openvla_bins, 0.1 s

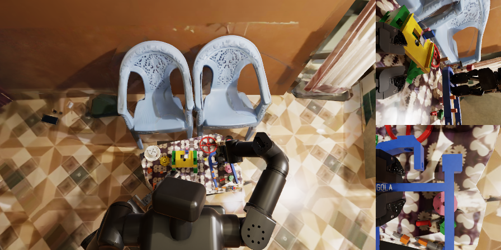R 200 256 1332, -8 50 86, 20 85 -48, 14. L -68 325 1286, 70 -45 56, 61 78 -13, 20. Camera 1405, -1 -43 -90

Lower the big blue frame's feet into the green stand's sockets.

114 132 114 122 115 119 0 125 125 122 142 125 146 121
